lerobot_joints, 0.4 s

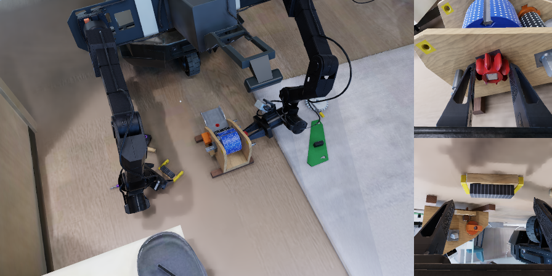R joints -10 108 -89 23 43 46, 285 -297 51, -29 57 -77, -88 -47 -2, 92. L joints -17 124 -68 -58 -63 95, 279 47 98, 6 -99 -15, -89 1 -45, 33. Camera 806 -337 1129, -47 20 -86, 39 92 0
{"right_j1.pos": -10.4, "right_j2.pos": 108.0, "right_j3.pos": -89.0, "right_j4.pos": 22.7, "right_j5.pos": 43.4, "right_j6.pos": 45.9, "right_grip.pos": 99, "left_j1.pos": -17.4, "left_j2.pos": 124.3, "left_j3.pos": -68.4, "left_j4.pos": -58.2, "left_j5.pos": -63.4, "left_j6.pos": 95.2, "left_grip.pos": 36}

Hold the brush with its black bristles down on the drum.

{"right_j1.pos": -10.6, "right_j2.pos": 108.5, "right_j3.pos": -90.7, "right_j4.pos": 24.6, "right_j5.pos": 44.4, "right_j6.pos": 47.6, "right_grip.pos": 100, "left_j1.pos": -17.4, "left_j2.pos": 124.3, "left_j3.pos": -68.4, "left_j4.pos": -58.2, "left_j5.pos": -63.4, "left_j6.pos": 95.2, "left_grip.pos": 24}
